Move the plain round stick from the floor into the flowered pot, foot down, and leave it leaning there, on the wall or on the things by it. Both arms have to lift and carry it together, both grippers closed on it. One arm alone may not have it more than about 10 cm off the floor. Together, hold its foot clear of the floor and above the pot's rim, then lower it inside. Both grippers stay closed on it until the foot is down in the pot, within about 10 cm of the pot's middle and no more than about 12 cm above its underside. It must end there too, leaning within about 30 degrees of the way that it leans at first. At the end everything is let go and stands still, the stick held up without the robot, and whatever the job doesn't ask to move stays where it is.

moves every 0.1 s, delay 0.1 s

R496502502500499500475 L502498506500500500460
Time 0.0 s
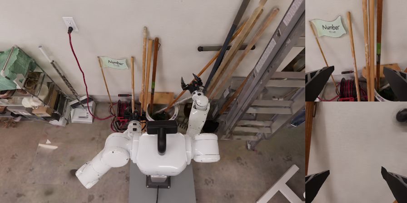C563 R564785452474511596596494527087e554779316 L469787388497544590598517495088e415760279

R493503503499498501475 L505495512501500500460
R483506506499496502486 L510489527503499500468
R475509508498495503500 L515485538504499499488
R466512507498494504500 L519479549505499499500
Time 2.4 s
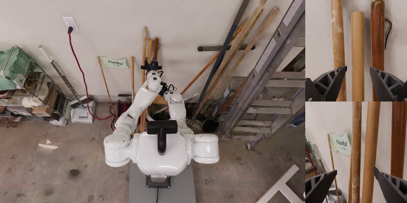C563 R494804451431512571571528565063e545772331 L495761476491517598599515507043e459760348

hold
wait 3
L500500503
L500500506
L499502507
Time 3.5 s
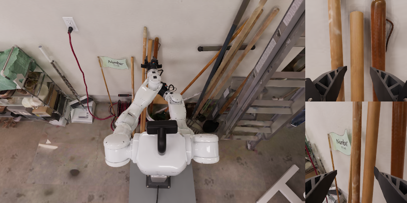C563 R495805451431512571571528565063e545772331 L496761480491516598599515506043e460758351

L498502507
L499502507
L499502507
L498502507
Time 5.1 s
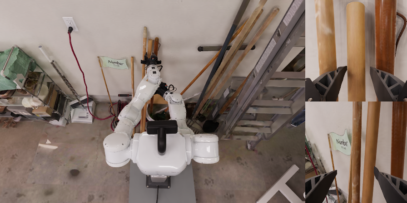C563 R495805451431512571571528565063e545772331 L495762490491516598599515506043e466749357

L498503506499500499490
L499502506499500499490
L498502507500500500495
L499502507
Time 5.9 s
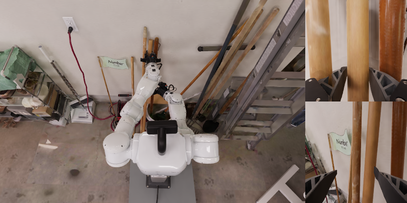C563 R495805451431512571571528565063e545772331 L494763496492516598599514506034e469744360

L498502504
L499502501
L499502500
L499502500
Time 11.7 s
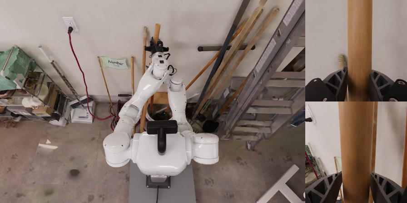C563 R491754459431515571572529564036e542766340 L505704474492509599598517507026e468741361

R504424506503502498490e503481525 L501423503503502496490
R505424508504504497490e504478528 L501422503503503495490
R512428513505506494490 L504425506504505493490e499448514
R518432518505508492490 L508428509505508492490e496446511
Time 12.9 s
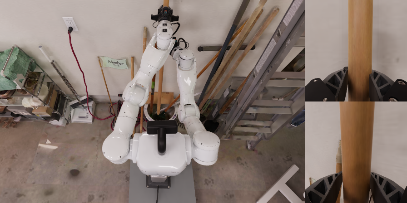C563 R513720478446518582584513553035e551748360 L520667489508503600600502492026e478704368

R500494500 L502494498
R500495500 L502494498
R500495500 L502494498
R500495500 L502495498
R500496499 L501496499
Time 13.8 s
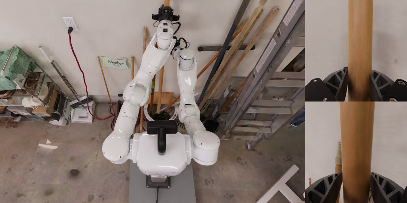C563 R513718478446518582584512553035e552749359 L520666489508502600600502492026e478704368

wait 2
R499505500 L500506500
R499511500 L500511500
R500526500 L501526501
R501537499499501500490 L501537501499501499490
R502548499498503500490 L502548501499503499490
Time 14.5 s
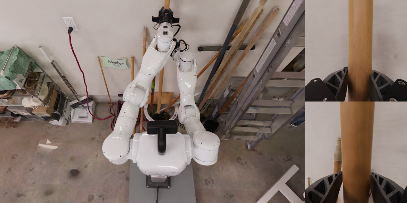C563 R514726479447517583584512552035e551752357 L521673488509501600600501491026e477711368

R501552499499504499490 L503552501499504499490
R501555499498504499490 L502555501499505499490
R500555500498505499490 L502555501499506499490
R498555501498505499490 L500555502499506499490
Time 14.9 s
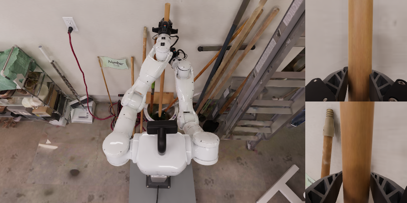C563 R515745479453518586588510546035e550759350 L522692489516501599599499484026e472725367

R497556501498506499490 L499556503498506499490
R497556501498506499490 L499556503498506500490
R496556501498505500490 L498556503498505500490
R497555500498504499490 L498555502498505500490
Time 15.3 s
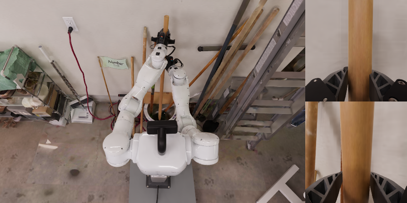C563 R515765480461519590592509538035e547764345 L522713490525501597597498475026e467736364

R497555500498504499490 L498555502498505499490
R497550500498503500490 L498550502498503500490
R497545499498502500490 L498545502498502500490
R498535499 L499534501
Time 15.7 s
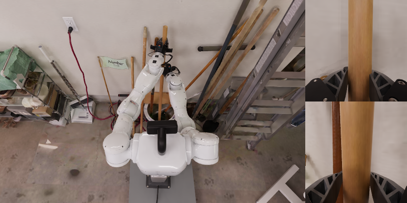C563 R515783481466520592594509533035e546764344 L522731490530502595595496470026e465742362

R498529499 L498528500
R498518499 L500518500
R499513499 L500513500
R500507500 L501507500
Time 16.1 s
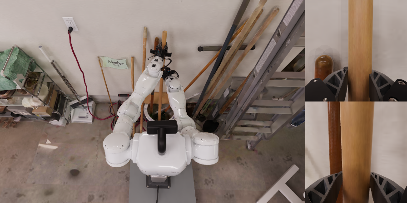C563 R514791481466521592594509533035e546764344 L522738491530503595595496470026e465744361

R500504500 L501504500
R500503499 L501502499
R500503499 L501502499
R500502499 L501502499
R500503499 L500502499
R500502500
hold
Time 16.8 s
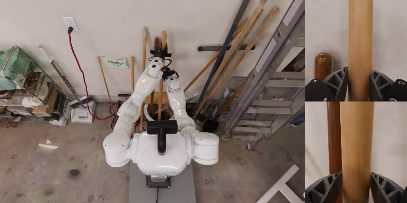C563 R514791480466521592594509533035e546764345 L522739490530503595595496470026e465744360

R500504500 L500503500
R500506500 L500505500
R500508500 L500507500
R500508500 L500507500
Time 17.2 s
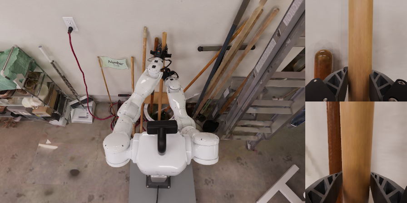C563 R514793480466521592594509533035e546764345 L521741490530503595595496470026e465745360

R501507500 L501507500
R501507500 L501507500
R500507500 L500506500
R500508500 L500507500
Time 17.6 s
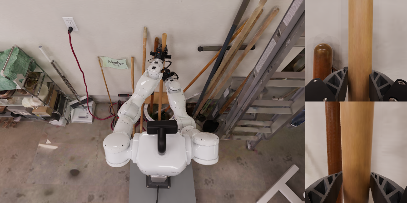C563 R514795481465520592594509533035e547763345 L521743490530502595595496470026e465745360

R500500500500500500490 L500500500
R500500500 L500500500500500500490
hold
hold
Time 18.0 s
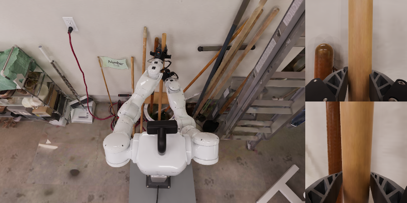C563 R514795481465520592594509533035e547763346 L521743491530502595595496470026e465745360

hold
hold
R500501500500500500529
R500501499500500500529
R500501498500500500525 L500501502
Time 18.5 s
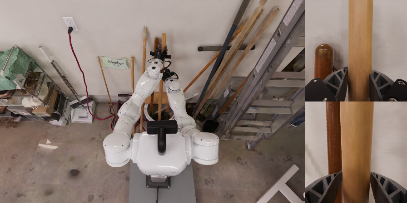C563 R514795481465519592594509533058e547763346 L521743491530502595595496470026e465745360

R500502498500500500506 L500501504
R501503496 L500502508
R501502494 L500503511498500500490
R502502492 L500503512
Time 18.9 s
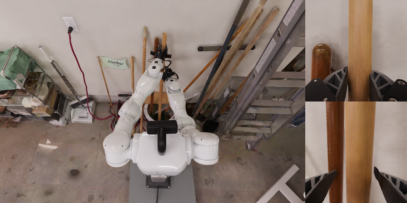C563 R515794480466519592594509533063e547764344 L522743493530502595595496470025e468742361

R502502491 L499503512498499500490
R501502492 L499502508
R501503493 L498501505
R502502491 L498501503499500500525
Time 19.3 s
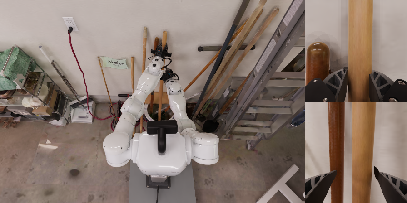C563 R516794478466519592594509533063e547767341 L522744496530504595595496470026e471738363

R503501488 L498500502499500500525
R503502490 L497499497500499500520
R502502492 L497496493
R503502489e507508489 L495498484
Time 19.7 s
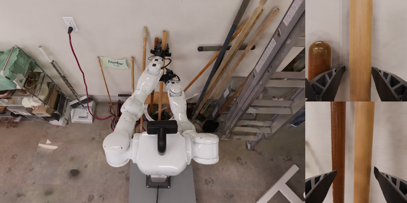C563 R517793474466519592594509533063e547770337 L521745495529505596596495471049e468741362

R505500485e508510485 L492497476
R519501479 L489496466
R531499475 L488496460
R538500475 L488496460
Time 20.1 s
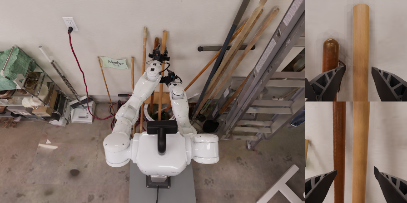C563 R523791467465519592594509534063e551773331 L517744483529505596596496471049e459752355

R537500475 L489495462
R525501482 L492495472
R513502488 L494497482
R503502493 L496497492
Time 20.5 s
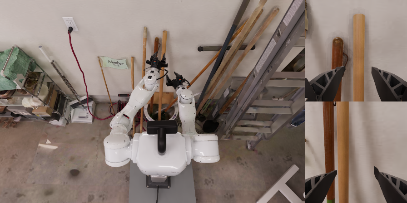C563 R533790461466519592594509533063e556777324 L514744471529504596596496471049e452759348

R502503497 L498498498
R501503498 L499498500
R501503499 L499498500
R501503499 L499498500
R501503499 L499498500
R500502499
R500502499
hold
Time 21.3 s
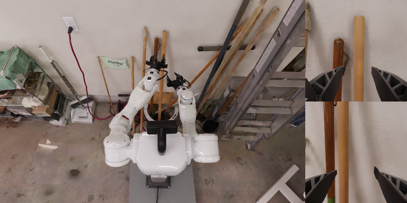C563 R534791460466519592594509533063e556777323 L514743470529504596596496471049e451760347

hold
hold
hold
hold
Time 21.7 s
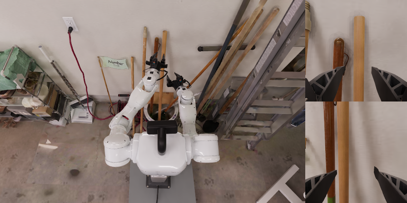C563 R534791460465519592594509533063e556777322 L514743470529504596596496471049e451760347

hold
hold
hold
hold
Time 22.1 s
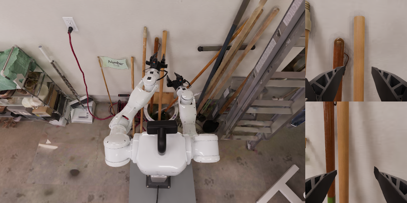C563 R534791460465519592594509533063e556777322 L514743470529504596596496471049e451760347

hold
hold
hold
hold
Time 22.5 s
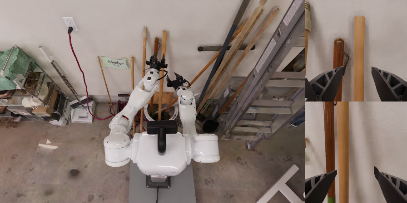C563 R534791460465519592594509533063e556777322 L514743470529504596596496471049e451760347

done
